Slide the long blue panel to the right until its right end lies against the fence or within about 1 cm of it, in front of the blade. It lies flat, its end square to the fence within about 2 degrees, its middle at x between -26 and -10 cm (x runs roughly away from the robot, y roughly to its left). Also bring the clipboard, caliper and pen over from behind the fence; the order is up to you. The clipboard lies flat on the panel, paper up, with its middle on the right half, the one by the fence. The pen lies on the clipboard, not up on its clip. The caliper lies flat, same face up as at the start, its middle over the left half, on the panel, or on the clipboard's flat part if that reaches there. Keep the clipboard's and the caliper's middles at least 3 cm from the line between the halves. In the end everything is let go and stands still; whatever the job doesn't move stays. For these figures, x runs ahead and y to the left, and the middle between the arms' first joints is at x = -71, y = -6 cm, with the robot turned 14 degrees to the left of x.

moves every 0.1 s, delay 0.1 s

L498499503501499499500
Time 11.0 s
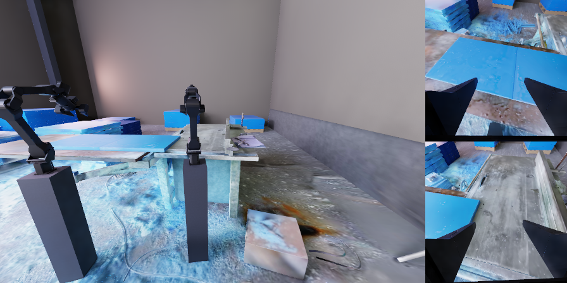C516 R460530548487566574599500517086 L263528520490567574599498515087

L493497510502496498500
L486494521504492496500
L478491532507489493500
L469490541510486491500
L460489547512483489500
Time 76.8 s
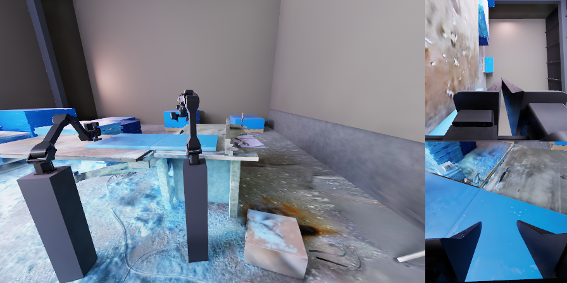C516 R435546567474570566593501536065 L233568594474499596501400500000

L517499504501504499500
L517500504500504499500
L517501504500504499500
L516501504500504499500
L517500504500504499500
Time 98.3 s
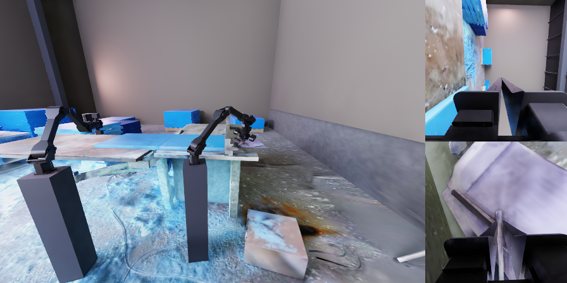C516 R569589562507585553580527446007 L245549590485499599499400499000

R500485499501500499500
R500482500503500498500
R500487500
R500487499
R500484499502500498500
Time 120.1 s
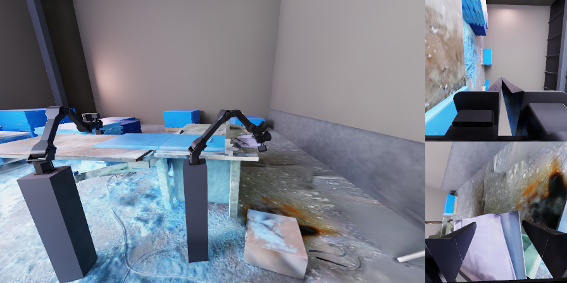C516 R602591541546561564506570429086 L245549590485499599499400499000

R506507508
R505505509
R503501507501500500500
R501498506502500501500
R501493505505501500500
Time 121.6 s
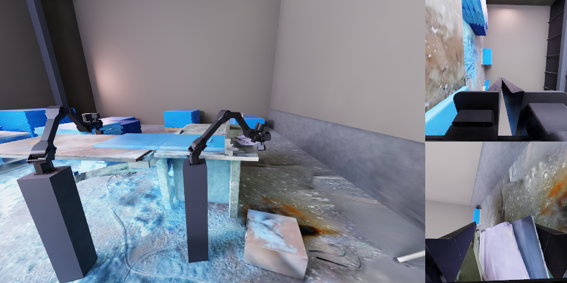C516 R606580545560530575503592461086 L245549590485499599499400499000

R499485498511503499500
R500490499507502499500
R500496501
R500498501
R500497501
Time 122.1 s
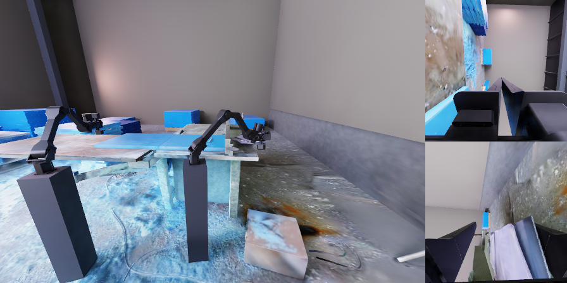C516 R606576545562521575503596471086 L245549590485499599499400499000

R500498500
R500497501
R500498501
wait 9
R500500500499500500460
R500500500500500500460
R500500500500500500460
R500501500500500500460
R500501500500500500471
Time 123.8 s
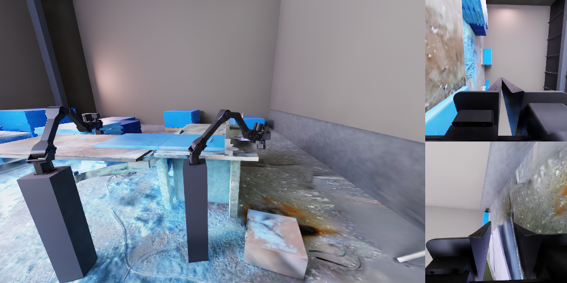C516 R606576545562521575503596471016 L245549590485499599499400499000

R500501500500500501485
R500500500500500500495
R500501500500500500495
R500500500500500500495
R501494499504500502495
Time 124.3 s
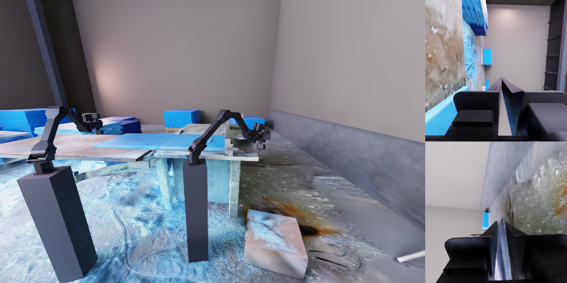C516 R606576545562521575503596471006 L245549590485499599499400499000

R502488500508501504495
R503484499510502505495
R504484499511502504496
R503487499508501503496
R503488498510501505496
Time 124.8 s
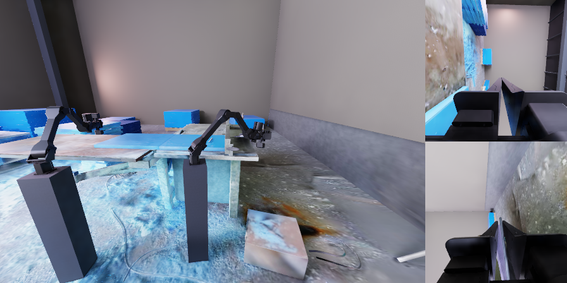C516 R607571546563515577496599484005 L245549590485499599499400499000

R503487498513502508495
R504486499516502511495
R504487499516502512493
R504486499517502512492
R503485499517501512491
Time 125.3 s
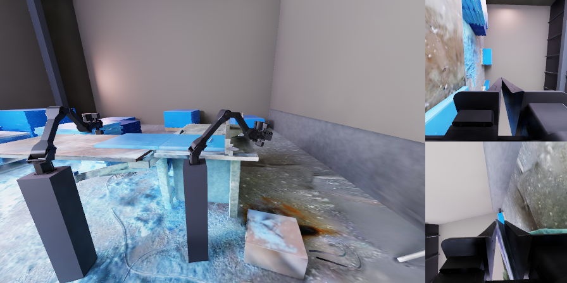C516 R609567545564509576478597507011 L245549590485499599499400499000

R503485499518501512490
R503485499517500511490
R502484499512500507490
R502483499506501504490
R501482499504501502490
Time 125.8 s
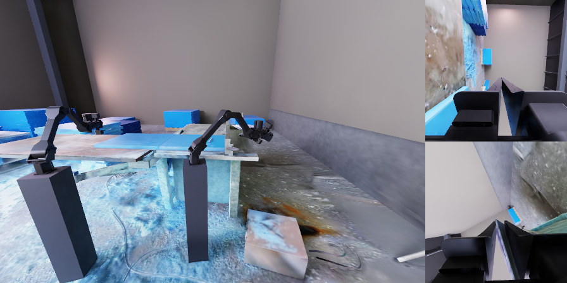C516 R610561545565502576465589528011 L245549590485499599499400499000

R501482499503501501490
R500481499
R500479499
R500487499
R501486499
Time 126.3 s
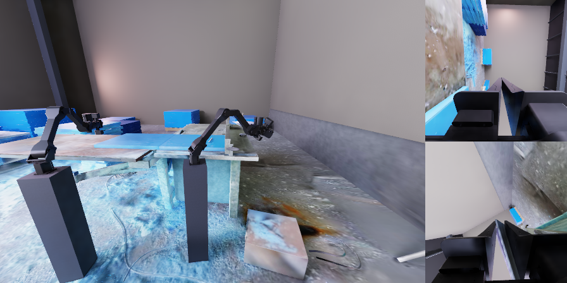C516 R610554546566502575464589529011 L245549590485499599499400499000

R501483499502501500490
R500479499
R500484499
R500485499
R500484499502501499490
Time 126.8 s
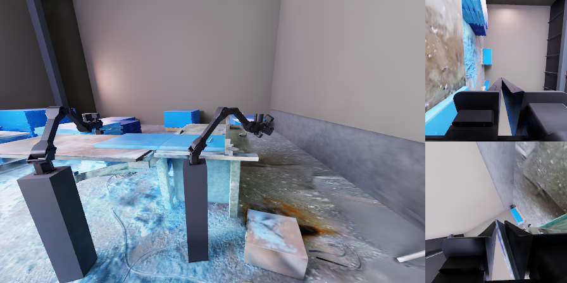C516 R610549546566502575464588530011 L245549590485499599499400499000

R500480500
R500477499
R500479499502500500490
R500479499
R500481499503501500490
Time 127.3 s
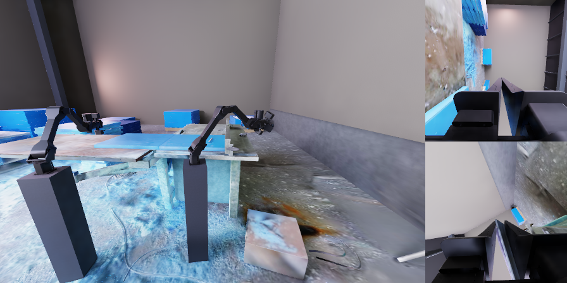C516 R610542546567500574465588531011 L245549590485499599499400499000

R500479499503501500490
R500479499
R499480499
R499480498502501500490
R500480498
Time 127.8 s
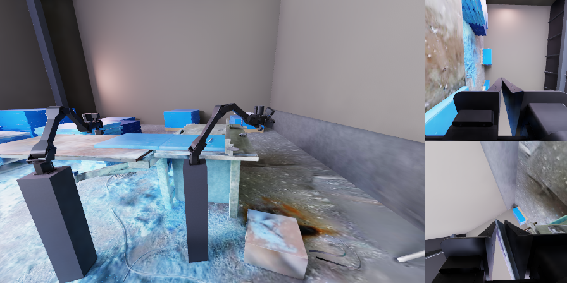C516 R610534546567500574465588532011 L245549590485499599499400499000

R500480499
R500479498502501500490
R500479498
R499480499503501500490
R499479499
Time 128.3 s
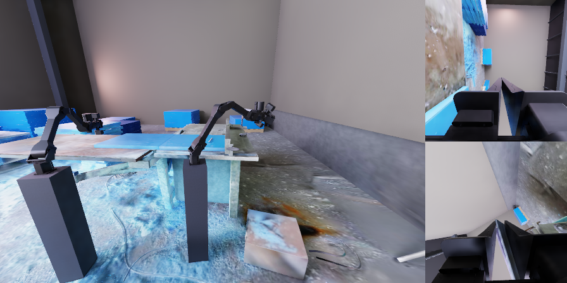C516 R610527546568499573465588534011 L245549590485499599499400499000

R499484499
R500488498
R500494499
R500494499
R500495499
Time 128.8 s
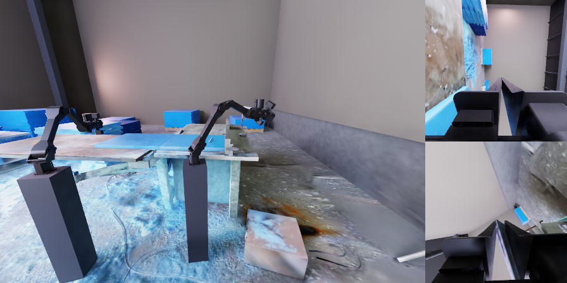C516 R610524546568498573465587535011 L245549590485499599499400499000

R500495498
R499496499
hold
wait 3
R496500505
R484504517500497500490
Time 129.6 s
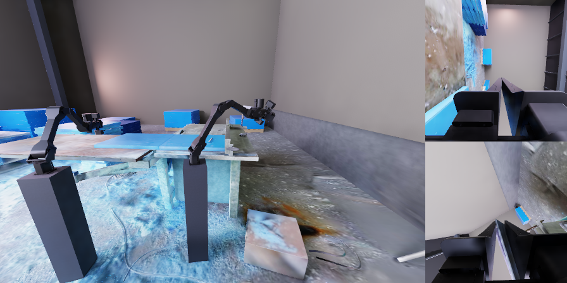C516 R610523546569497573465587536011 L245549590485499599499400499000

R466506535500493500490
R446511550499488500490
R427515559499485500490
R411519561499483500490
R397520558500482500490
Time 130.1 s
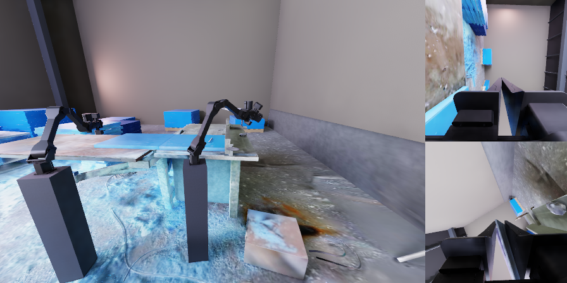C516 R580529569553498585459587527011 L245549590485499599499400499000

R385523550499480500490
R376523539499479500490
R373524525499479500490
R375524511499479500490
R382525497499480500490
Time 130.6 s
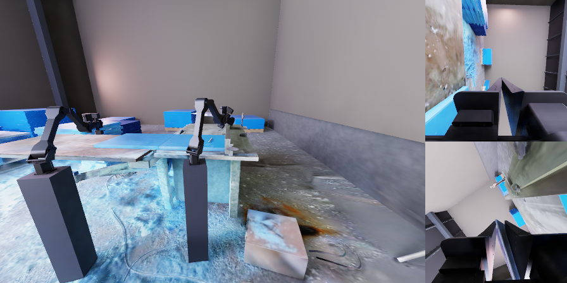C516 R518540586519500598452587509011 L245549590485499599499400499000

R392524486499481499490
R405522478500482499490
R422518474500485500490
R439516474499488500490
R457512479499491500490
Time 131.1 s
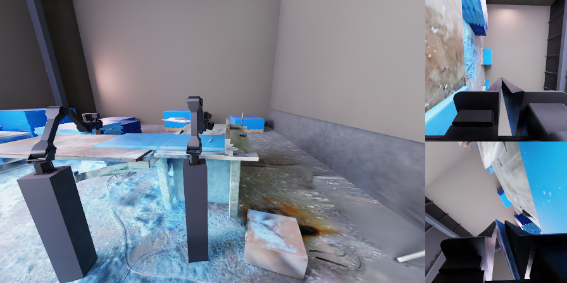C516 R472548575489501599453588494011 L245549590485499599499400499000

R476508487500495500490
R491503495
hold
hold
hold
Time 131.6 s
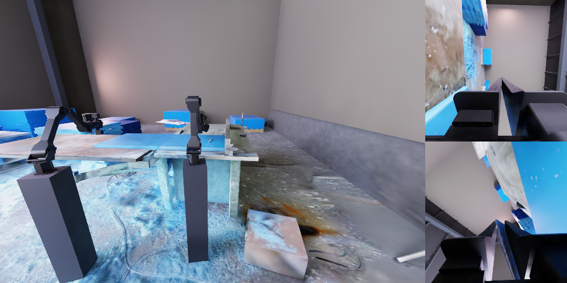C516 R466550571485500599453588493011 L245549590485499599499400499000

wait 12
R500505500498499499490
R500510500498500498490
R500512500498500497490
R499512500498500497490
R500507500
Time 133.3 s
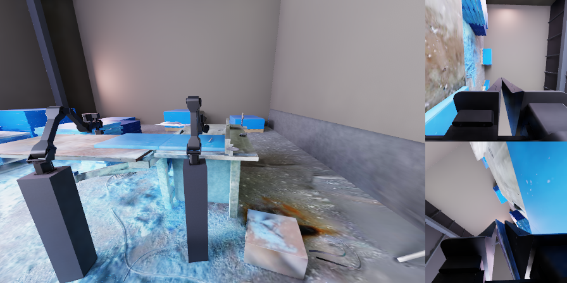C516 R467554571485504599456589490011 L245549590485499599499400499000

R500507500499500498490
R500507500499500498490
R500508500
R500506500499500499490
R500505500498500496490
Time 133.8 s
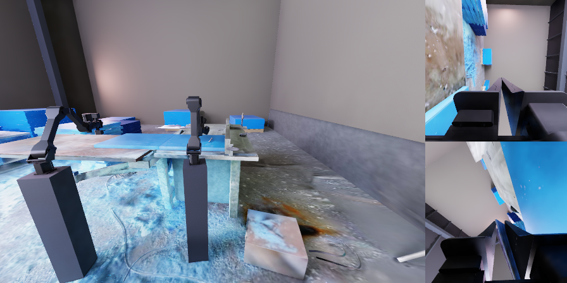C516 R467558571485506599458590488011 L245549590485499599499400499000

R500504500499500494490
R500504500499499494490
R500504500499499490490
R499504500499499486490
R500503500499499488490
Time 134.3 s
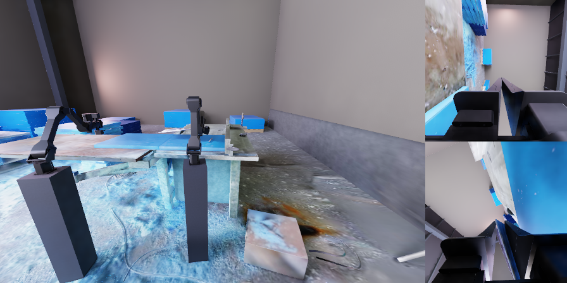C516 R467561571485511598473595485011 L245549590485499599499400499000

R499503500499499489490
R500502500499499487490
R500501500500499488490
R501504500499499487490
R500506500499499486490
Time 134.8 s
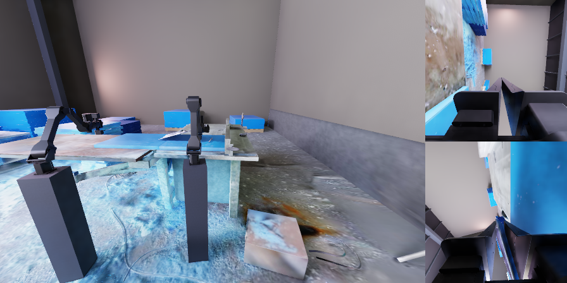C516 R467562571485514598491598484010 L245549590485499599499400499000

R500505500499499488491
R501505500499499487492
R500505500498499486493
R500504500498499487493
R500505499499499488494
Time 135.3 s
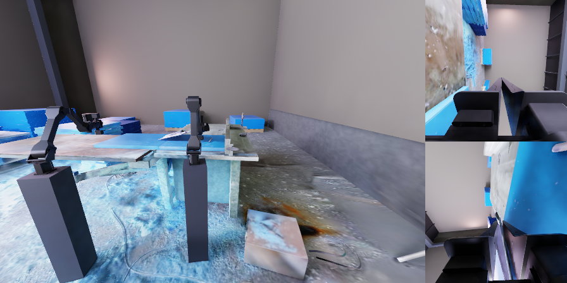C516 R467564571486520597515597482006 L245549590485499599499400499000

R501505500499499489495
R500504500499500492495
R500504500499500497496
R499503499
R500503499
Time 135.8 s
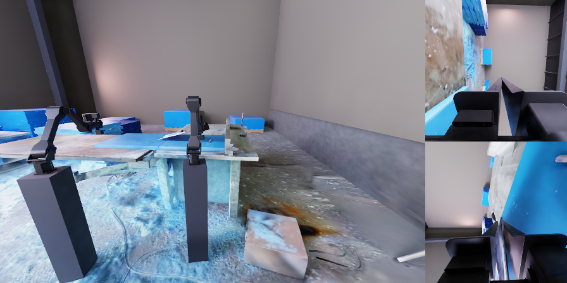C516 R467564571487521597524596483004 L245549590485499599499400499000

R500503499
R500502499
hold
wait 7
R500500500500500500540
R500500500500500500540
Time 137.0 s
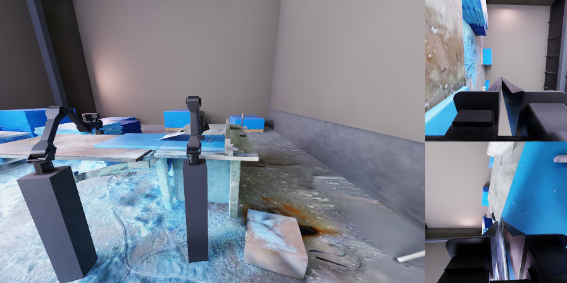C516 R467565571487521597524595482012 L245549590485499599499400499000

R500500500500500500540
R500499500500500500540
R500500500500500500533
R500499501500500500522
hold
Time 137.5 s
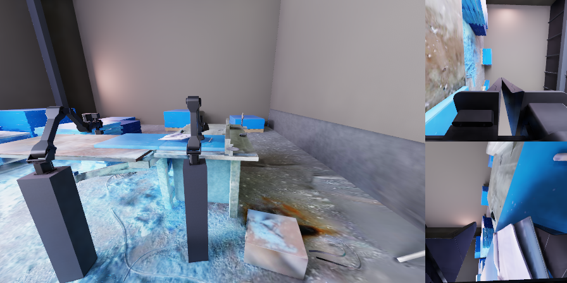C516 R467565571486522597524595482088 L245549590485499599499400499000

hold
hold
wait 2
R499502501497499497500
R497505502493499493500
R495509503490498490500
